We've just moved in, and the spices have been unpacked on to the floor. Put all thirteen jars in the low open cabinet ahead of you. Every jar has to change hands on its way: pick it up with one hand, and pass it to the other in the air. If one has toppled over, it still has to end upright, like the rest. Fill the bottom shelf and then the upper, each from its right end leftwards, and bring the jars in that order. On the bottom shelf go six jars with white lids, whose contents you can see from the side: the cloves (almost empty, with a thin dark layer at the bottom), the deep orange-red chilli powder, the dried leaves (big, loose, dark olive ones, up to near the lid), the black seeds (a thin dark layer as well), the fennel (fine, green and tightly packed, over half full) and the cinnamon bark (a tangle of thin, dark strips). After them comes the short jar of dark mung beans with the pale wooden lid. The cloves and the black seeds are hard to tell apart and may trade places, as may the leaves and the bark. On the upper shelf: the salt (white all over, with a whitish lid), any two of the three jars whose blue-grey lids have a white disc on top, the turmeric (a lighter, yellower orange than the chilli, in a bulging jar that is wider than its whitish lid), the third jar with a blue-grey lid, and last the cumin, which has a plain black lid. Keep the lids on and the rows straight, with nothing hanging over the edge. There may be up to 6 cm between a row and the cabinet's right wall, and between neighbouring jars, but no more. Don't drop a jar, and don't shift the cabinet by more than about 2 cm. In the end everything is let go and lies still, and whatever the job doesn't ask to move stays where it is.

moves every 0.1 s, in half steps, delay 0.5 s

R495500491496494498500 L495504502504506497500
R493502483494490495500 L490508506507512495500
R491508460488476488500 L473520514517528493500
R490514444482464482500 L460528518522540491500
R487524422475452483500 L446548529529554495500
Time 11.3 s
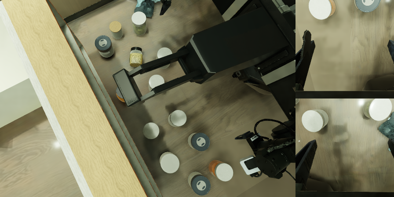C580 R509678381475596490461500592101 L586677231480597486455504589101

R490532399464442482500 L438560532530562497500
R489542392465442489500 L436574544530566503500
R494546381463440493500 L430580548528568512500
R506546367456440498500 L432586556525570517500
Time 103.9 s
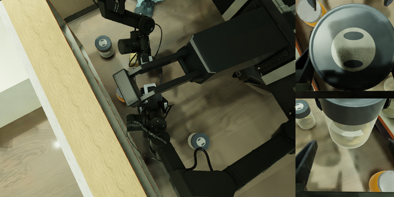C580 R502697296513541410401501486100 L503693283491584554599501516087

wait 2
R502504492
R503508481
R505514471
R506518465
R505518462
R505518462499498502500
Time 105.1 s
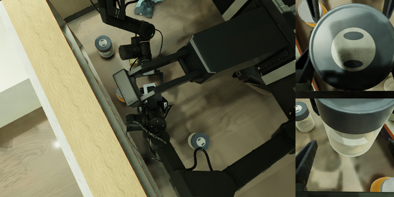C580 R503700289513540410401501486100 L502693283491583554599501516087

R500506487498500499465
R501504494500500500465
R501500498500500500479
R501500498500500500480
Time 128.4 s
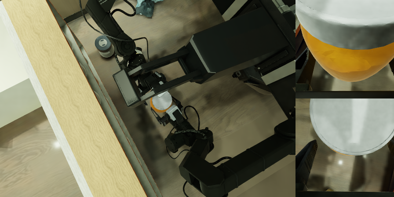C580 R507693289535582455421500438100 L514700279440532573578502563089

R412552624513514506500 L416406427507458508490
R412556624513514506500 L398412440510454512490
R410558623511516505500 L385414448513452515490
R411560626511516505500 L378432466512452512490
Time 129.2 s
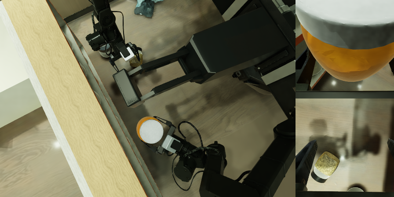C580 R476707329529582451414500449100 L493673251411520542541494591089

R405560616504516500500 L421518519492474480490
R415552599503512499500 L445520511492482480490
R425546583502510501500 L462522510493486483490
R447532557502508501500 L478520505495490488490
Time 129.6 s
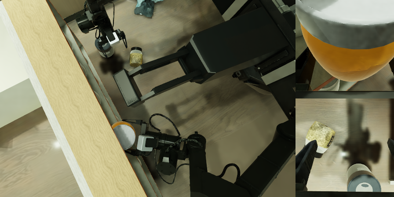C580 R459718350523582448409499458100 L469669249403522511510494599089

R466518537 L487516505498494495490
R482506518 L496514503
R491502509 L499510502
R497500505 L502510501
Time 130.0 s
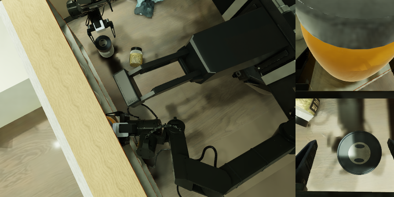C580 R443729369519582446406500466100 L458674252407536496495500600089

R499500506 L502510501
R499502506 L502510501
R499502506 L502510501
R500502504 L503506504
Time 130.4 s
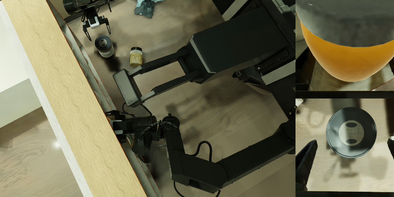C580 R439731372518582446406499467100 L456674252407536493493500600089

L503506504
L503506504
L503506504
L501506503
L501506503
L503506504
R500508500 L504506502499500497514
R500518500 L504504502499500497513
R504530497 L502502501500502500510
R506536492 L499490497
R506538487 L509488495501502503500
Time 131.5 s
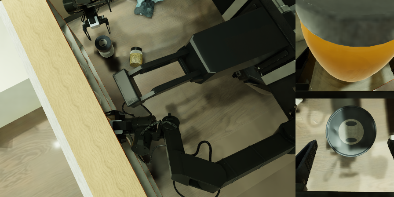C580 R439731373518582446405500467100 L456674252407537493493500600089

R504536487 L518486495503506504500
R505536485 L535484493504512504500
R504536482 L548486493507516504500
R506534479 L577484489510524503500
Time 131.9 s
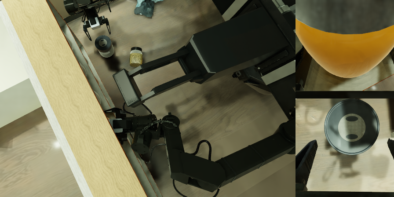C580 R438735374517583447405499468100 L457677253408539494494501600100

R507534477 L599484489512534504500
R508526475 L621492495507542504500
R508518475 L632502505501546503500
R504508482498500499465 L640528525496554498500
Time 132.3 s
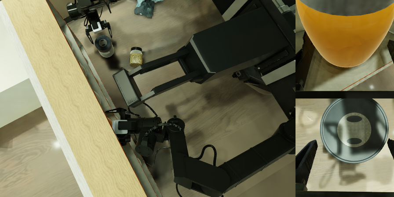C580 R439742372517583447405500468100 L463675254407538502502498600100

R503502490498500499465 L639546535493556496500
R503500495498500499478 L626568547488554496500
R503498495500500500478 L617582556488554496500
R501498494500500500478 L591584560493544496500
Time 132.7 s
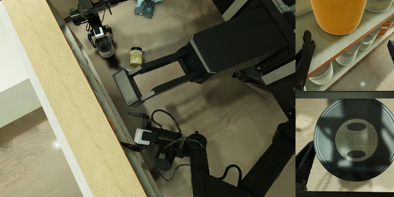C580 R440748369517583447405499468100 L484673254410532530530493595100

R503500495 L569580559495534497500
R508490488 L539554544496522498500
R514480485496500498490 L522534529499514497500
R533462465494498499490 L504510511
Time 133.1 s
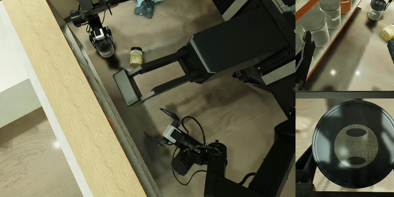C580 R440748368517583447405499468089 L509684264429535561565500576100

R548448448493494501490 L498502504
R569434423494492499490
R579428408496490500490 L497498501
R586426398496488500490 L497498501
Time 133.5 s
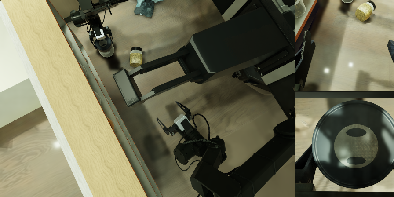C580 R442747368518583447405500468089 L519696273442539571577500563100

R586426393496488498490 L497498501
R586428393497488496490
R585430392496486496490
R585430391496486496490
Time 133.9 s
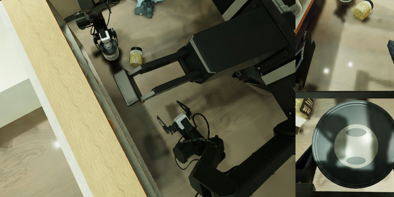C580 R453736356519583447407499464089 L519697273442539572578500563100

R586432389496486496490
R590430386492486494490
R590430386492486494490
R591430389492486494490
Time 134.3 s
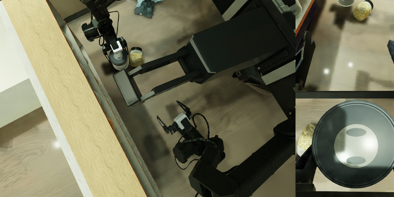C580 R469724337524583450410499456089 L519697274442539572578500563100

R591430389492486494490
R587432387493488496490
R589432388493486496490
R578440400494488499490
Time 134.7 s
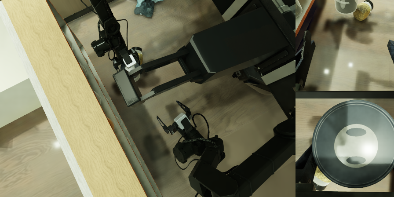C580 R485713317529584454414501448089 L519697274442538572578500563100

R565448414494492499490
R544462442496494498490
R528472461
R510484480
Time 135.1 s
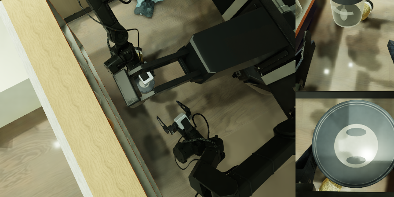C580 R501701297533584456419501441089 L519697274442538572578500563100

R504490488
R501494494
R500494496
R502494496
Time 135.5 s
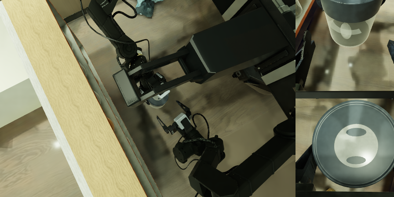C580 R511694285535583457422501437089 L519697274442538572578500563100

R502494496
R502494496
R501496498
hold
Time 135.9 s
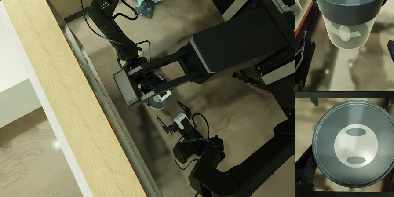C580 R511694284535583457422500438089 L519697274442538572578500563100

hold
hold
L495504506
L488508514
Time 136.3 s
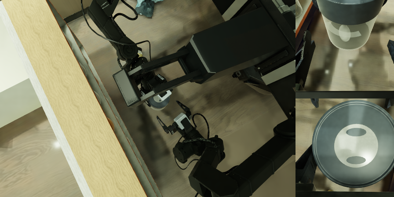C580 R512693284535583457422500438089 L519697274442538572578500563100

L482512522
L478516527
L476518531
L478518531
L478516531
L478518531
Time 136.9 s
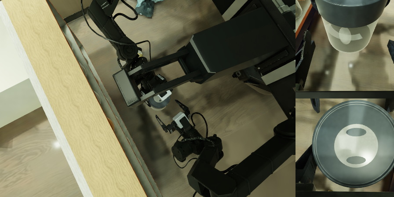C580 R512693284535583456422500438089 L517698276442538572578501563100

L480514526
L486512520
L492506512500498500466
L497502505500498500466
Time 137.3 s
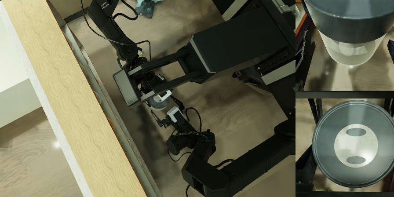C580 R512693284535583456422500438089 L512701281442538572578501563100

L501500503500500500479
L500500500500500500481
L500500500501500498481
L500500500501500498481
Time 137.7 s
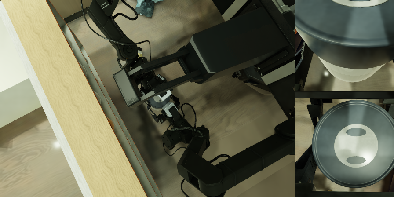C580 R512693284535583456422500438089 L509703285441537572578501563088

R502500501499500502514
R500500500499500502513
R500498500500500500510
R498502504
R490504511 L506492492503500504490
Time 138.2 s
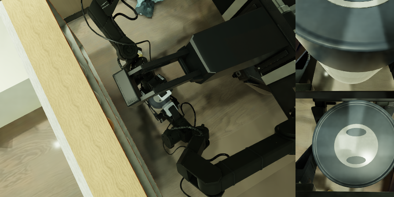C580 R512693284535583457422500438089 L509703286441537572578501563086

R482506518501502503500 L515486483504500504490
R468510538505504503500 L528476461505500507490
R462516555508506502500 L536468442508498511490
R448526579513512504500 L525452423505488509490
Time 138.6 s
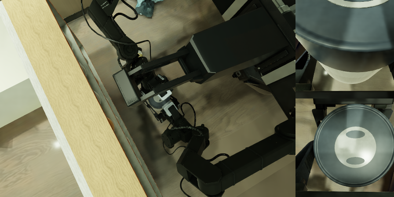C580 R512693284536583456422500437100 L509704285442538572578500563086

R440536598517516506500 L516442414499482506490
R441550616523522507500 L484418407496470507490
R445560625529526510500 L460410404496460504490
R454570629532528512500 L439406407497454505490
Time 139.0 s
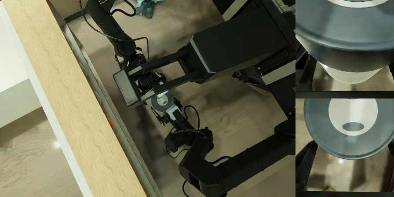C580 R507693289534583456420501439100 L513699280440530574578501563086

R461576628532530512500 L428410411499450506490
R467580629533532510500 L413420414500448509490
R472582629535534511500 L402426414504444511490
R477584627535534511500 L396448417505444507490
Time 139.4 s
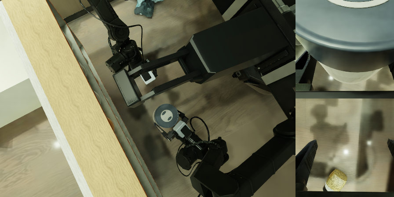C580 R495702309524590463412504452100 L511686262426530560563503577086

R483586625535534511500 L394466421506446505490
R489576613531530509500 L403492434505456498490
R493564595526526506500 L418514450504468491490
R497544565516518504500 L438522463502478487490
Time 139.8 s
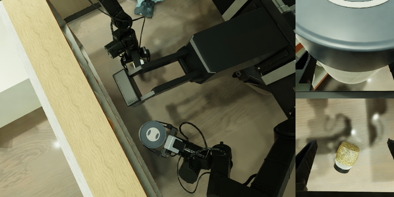C580 R487716332510597477403504475100 L495672244409529529531503595086

R498528544512510504500 L454524471497486487490
R499514524506506501500 L472518480497492492490
R500506513 L484516488500496496490
R500502509 L495510493
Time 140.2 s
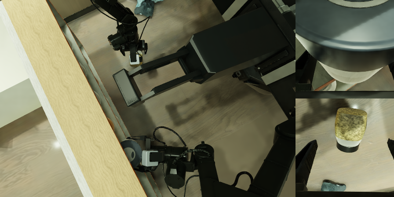C580 R484731352501600495400500498100 L477671230405532500500500600086

R501502507 L500506496
R499502506 L501506498
R502502505 L501506498
R500500504 L501506498
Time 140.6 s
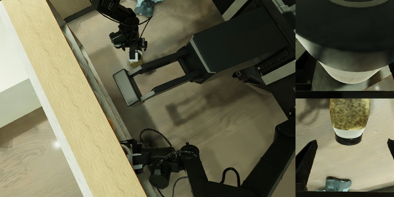C580 R484735356499600498400499503100 L471675227407537494494500600086

L501506498
L502506501
L502504501
L502504501
